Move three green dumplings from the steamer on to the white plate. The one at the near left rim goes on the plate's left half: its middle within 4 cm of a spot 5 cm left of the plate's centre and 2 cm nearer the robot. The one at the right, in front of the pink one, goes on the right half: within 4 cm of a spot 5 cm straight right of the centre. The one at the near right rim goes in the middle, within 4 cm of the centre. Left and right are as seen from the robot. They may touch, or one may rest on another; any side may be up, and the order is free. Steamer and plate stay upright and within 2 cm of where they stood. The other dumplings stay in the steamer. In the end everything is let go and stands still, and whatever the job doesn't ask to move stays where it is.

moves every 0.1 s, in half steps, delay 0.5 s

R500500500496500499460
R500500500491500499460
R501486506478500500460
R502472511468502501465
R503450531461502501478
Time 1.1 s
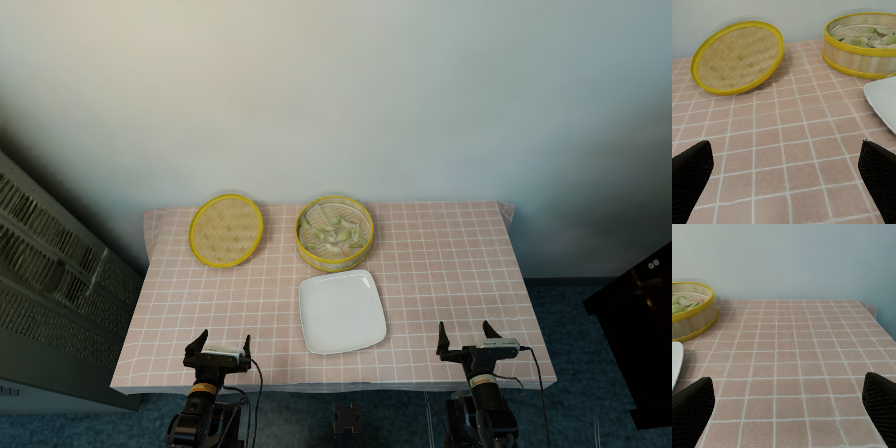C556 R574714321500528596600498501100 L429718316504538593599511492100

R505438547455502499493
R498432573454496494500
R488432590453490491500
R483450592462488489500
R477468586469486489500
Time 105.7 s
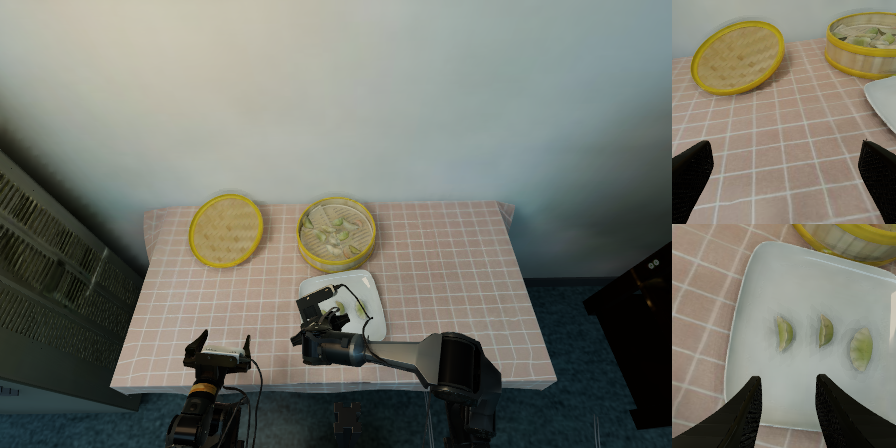C556 R487723325499588548592482534035 L429718316504538593599511492100

hold
hold
hold
hold
hold
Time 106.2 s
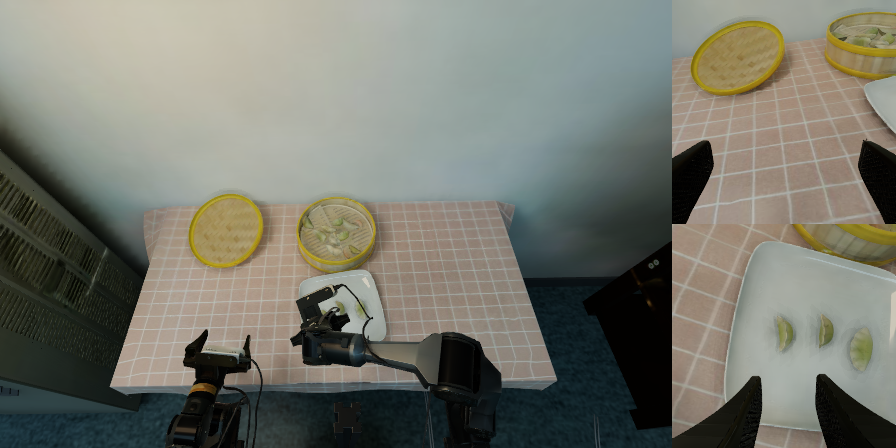C556 R487723325499588548592482534035 L429718316504538593599511492100

done
